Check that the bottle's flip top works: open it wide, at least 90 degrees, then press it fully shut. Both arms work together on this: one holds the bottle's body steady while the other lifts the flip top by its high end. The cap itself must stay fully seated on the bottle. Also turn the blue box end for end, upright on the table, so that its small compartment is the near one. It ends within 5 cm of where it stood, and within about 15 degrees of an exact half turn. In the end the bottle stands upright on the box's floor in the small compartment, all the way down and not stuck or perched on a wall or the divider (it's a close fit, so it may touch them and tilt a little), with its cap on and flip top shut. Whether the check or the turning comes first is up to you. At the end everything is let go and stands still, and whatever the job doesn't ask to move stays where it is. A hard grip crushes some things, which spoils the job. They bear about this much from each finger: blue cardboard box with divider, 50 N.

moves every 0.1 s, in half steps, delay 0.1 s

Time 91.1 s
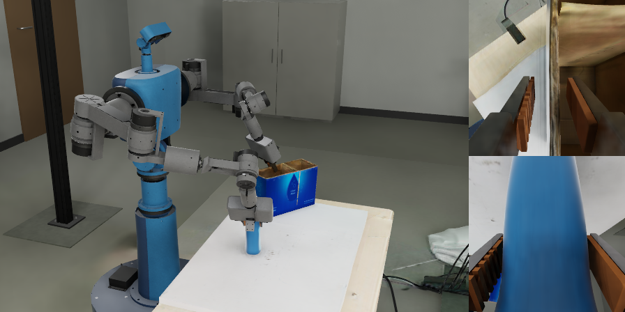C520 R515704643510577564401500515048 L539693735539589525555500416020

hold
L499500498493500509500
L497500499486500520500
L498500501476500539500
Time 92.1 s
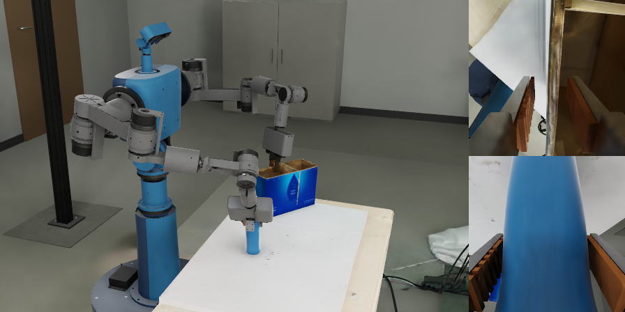C520 R515704643510577564401500515048 L538693734485598490555500416020

L498500501489500517500
L497500499495500508495
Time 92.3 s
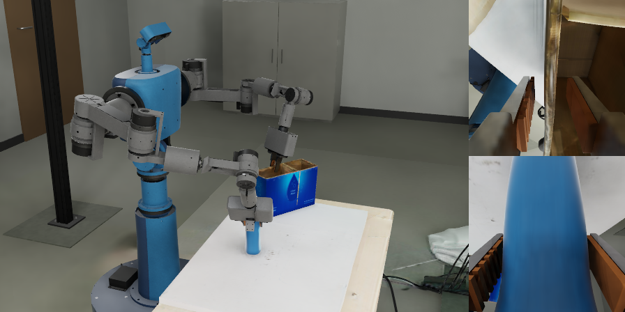C520 R515704643510577564401500515048 L538693734477596484555499416020

L500500500499498503495
L500500500500500500491
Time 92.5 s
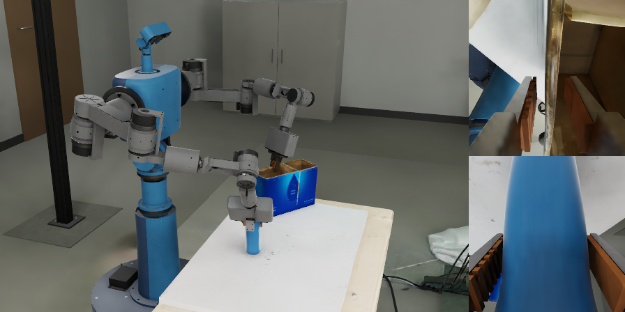C520 R515704643510577564401500515048 L538693734475595483555499417017

L500500500500500500492
L500500500500500500495
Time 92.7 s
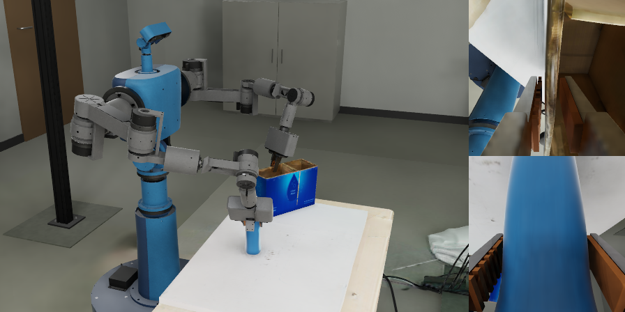C520 R515704643510577564401500515048 L538693734475595483555499417010

L500500500500500500495
hold
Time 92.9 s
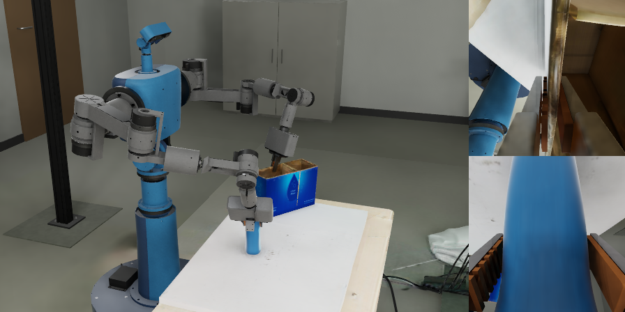C520 R515704643510577564401500515048 L538693734475595483555500417004

hold
hold
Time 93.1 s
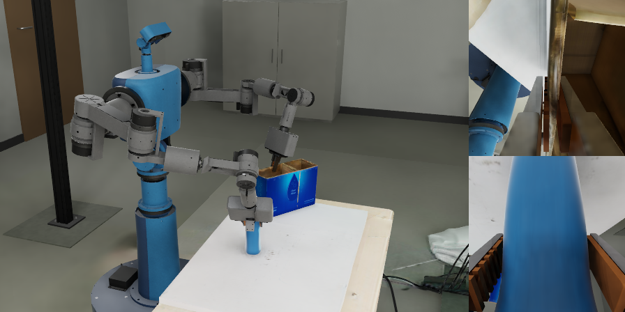C520 R515704643510577564401500515048 L538693734475595483555500417004

hold
L500500500500500500505
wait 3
L499482496500494500500
L499464492500488500500
L498476477500464500500
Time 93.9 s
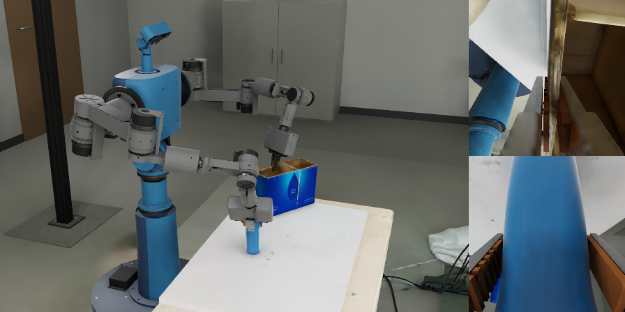C520 R515704643510577564401500515048 L537691734475595482558500419004

L498494465500444500500
L501500457499438498500
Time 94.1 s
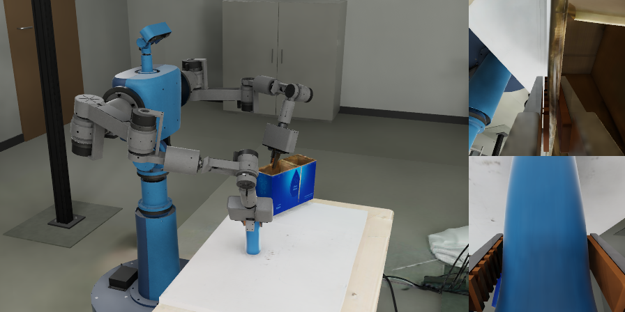C520 R515704643510577564401500515048 L537689731478595478571501430004

L502500454499432498500
L507500455500432500500
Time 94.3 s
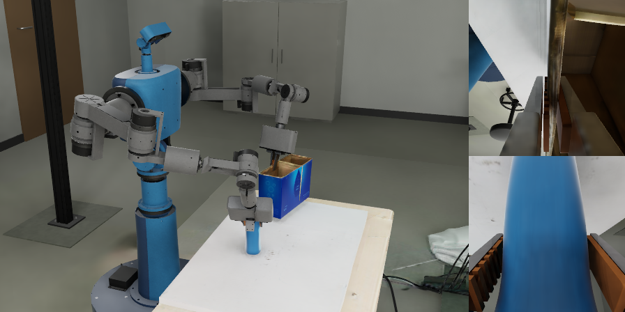C520 R515704643510577564401500515048 L537689726484595474587501451004

L513498455500432500500
R498486511 L516500456499432498500
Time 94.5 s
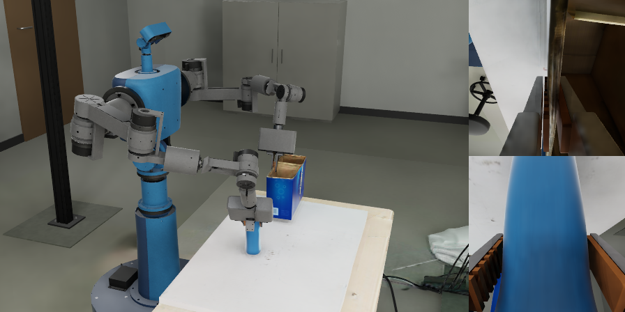C520 R515704643510577564401500515048 L538689721492595471597501476004

R496470523 L520500456499432498500
R491478552 L525500459499432498500
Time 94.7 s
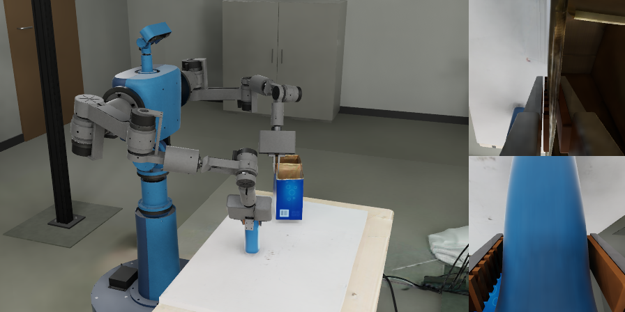C520 R514703645509577564401500514048 L540689716500595469600501503004

R488494577 L526500461499432498500
R486500588 L527498464500436500500
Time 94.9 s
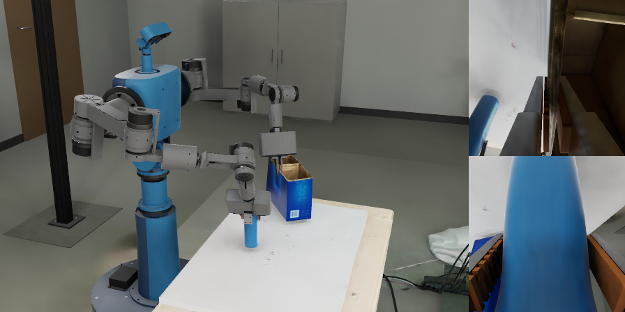C520 R514701651509577563401500515048 L543689712509595471595501530004

R486500590 L528498471500440500500
R487500581 L524500478501450497500
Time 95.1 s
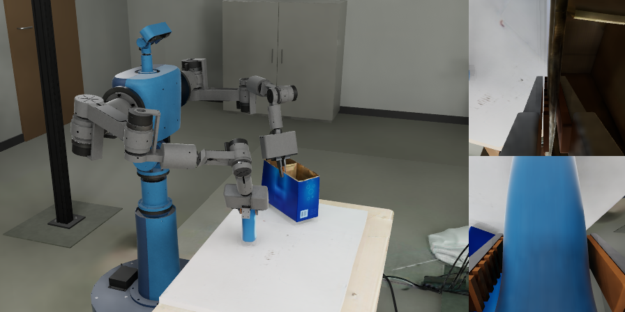C520 R512701661509577563401500515048 L546689708515595473585501553004

R488500571 L519500482502462499500
R491500552 L514500486500472500500
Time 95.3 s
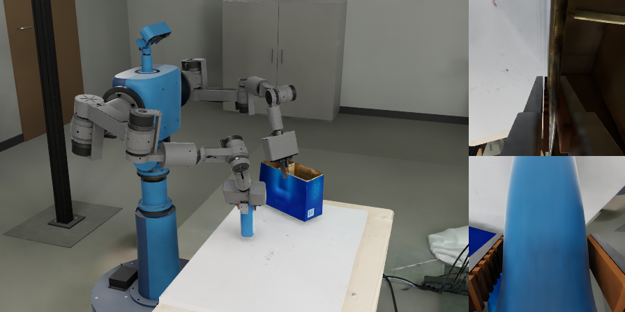C520 R511701669509577563401500515048 L549689706520595477574500567004

R493500534 L507500491500482500500
R498500518 L503500497500492500500
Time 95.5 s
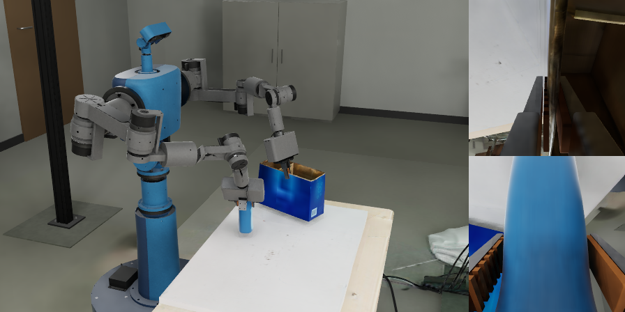C520 R510701674509577564401500515048 L550689705522595479568501574004

R498500507
hold
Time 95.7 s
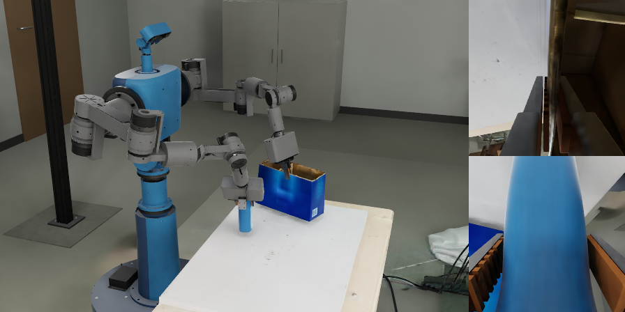C520 R510701676509577564401500514048 L550689705523595479566501575004

hold
hold
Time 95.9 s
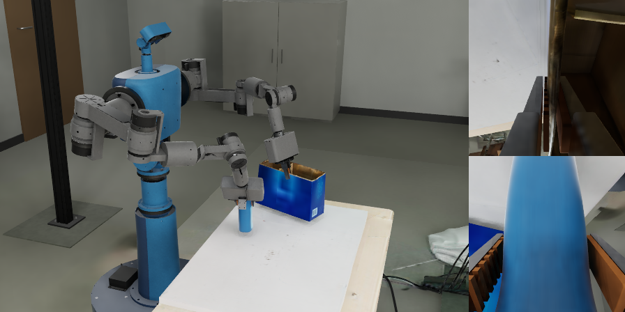C520 R510701676509577563401500514048 L550689705523595479566501575004

R502510499500500500490 L500510500500500500490
R500518500 L500520500
R500518500 L500520500
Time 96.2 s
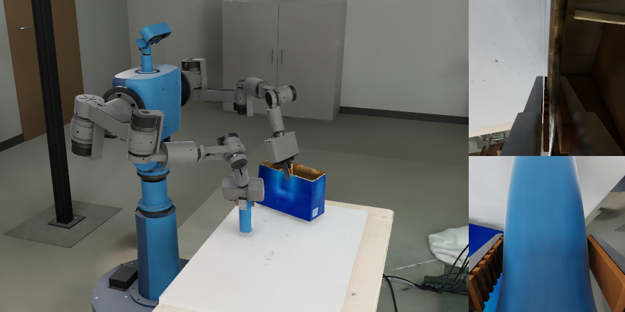C520 R510702676510577563401500515048 L551690705523595479566500575004

R500516500 L500516500
R500508500 L500510500
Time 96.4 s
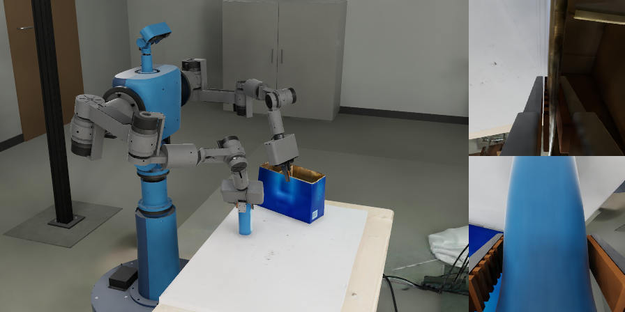C520 R510704676509577564401500515048 L551692705523595480566500575004

hold
L500500500500500500523
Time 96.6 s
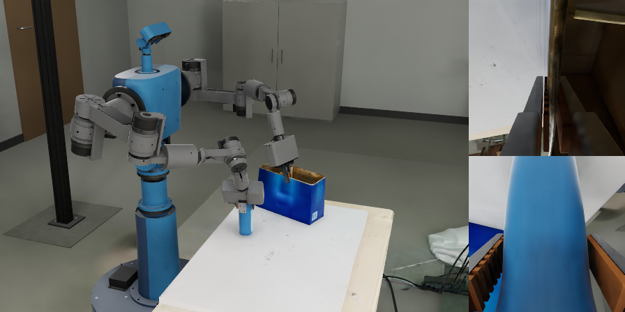C520 R510704676509577564401500515048 L551693705523595480566500575004

L500500500500500500523
L500500500500500500507
